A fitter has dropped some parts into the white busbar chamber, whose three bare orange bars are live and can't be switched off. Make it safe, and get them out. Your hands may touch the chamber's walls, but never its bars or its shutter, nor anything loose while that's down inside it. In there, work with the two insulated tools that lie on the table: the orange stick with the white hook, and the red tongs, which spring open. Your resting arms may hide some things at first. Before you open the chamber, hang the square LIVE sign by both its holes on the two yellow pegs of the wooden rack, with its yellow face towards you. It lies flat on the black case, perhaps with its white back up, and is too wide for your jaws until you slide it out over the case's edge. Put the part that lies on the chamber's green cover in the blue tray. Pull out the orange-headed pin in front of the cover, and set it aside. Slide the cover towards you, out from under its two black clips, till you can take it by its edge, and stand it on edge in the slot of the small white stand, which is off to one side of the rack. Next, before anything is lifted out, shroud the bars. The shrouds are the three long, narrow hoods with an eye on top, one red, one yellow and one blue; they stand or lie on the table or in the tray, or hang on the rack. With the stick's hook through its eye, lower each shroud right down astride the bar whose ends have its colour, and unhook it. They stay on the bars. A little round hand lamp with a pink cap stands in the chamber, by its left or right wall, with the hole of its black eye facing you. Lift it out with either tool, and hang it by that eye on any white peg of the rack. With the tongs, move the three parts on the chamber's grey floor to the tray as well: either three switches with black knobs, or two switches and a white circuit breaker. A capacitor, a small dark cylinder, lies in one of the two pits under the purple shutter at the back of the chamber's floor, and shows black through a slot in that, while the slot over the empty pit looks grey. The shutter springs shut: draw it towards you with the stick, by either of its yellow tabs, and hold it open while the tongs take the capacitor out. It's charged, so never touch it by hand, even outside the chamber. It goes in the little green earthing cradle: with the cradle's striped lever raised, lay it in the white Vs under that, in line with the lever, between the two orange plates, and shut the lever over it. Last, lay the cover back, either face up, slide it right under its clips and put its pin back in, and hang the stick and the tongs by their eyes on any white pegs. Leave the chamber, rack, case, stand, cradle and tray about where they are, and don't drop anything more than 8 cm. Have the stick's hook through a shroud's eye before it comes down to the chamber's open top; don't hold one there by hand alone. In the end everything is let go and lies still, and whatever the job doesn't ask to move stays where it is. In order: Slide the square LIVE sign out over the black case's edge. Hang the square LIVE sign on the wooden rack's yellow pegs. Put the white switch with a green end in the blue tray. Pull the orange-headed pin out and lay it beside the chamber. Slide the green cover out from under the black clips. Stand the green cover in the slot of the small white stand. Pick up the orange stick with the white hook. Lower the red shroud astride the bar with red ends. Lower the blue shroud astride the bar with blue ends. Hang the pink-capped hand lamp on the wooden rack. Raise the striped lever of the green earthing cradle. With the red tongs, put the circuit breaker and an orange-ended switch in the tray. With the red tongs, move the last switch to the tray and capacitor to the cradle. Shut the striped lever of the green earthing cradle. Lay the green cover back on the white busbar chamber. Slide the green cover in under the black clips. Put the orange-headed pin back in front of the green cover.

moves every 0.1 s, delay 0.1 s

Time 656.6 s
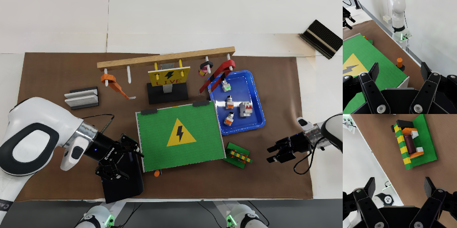C581 R616681229443568455552573544079e619579161 L478638225571550450442500418080e402576147

L500501502
L500501502
hold
hold
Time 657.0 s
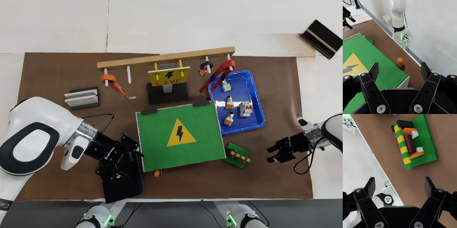C581 R616681229443568455552573544079e619579161 L478638225571550450442500418080e402576147

hold
hold
hold
hold
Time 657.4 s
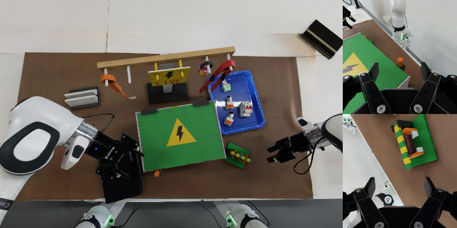C581 R616681229443568455552573544079e619579161 L478638226571550450442500418080e403576147

hold
hold
hold
hold
